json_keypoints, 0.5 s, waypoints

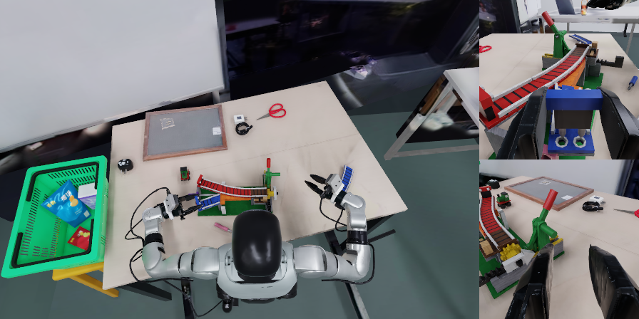R 302 -206 175, 65 74 -17, 75 -66 -1, 29. L 243 205 133, 34 -94 -1, -94 -34 0, 37. Camera -153 31 1095, 51 2 -86, -1 -100 -2
{"right": {"points": [223.3, -294.2, 195.4, 283.2, -189.3, 175.3, 320.2, -222.1, 175.1]}, "left": {"points": [202.0, 318.0, 133.4, 216.2, 195.4, 132.6, 270.1, 215.1, 132.8]}}

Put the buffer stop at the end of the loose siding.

{"right": {"points": [222.7, -294.0, 196.0, 282.0, -188.6, 175.8, 319.8, -222.0, 175.7]}, "left": {"points": [201.9, 318.2, 128.3, 234.0, 202.1, 127.5, 252.8, 209.0, 127.5]}}
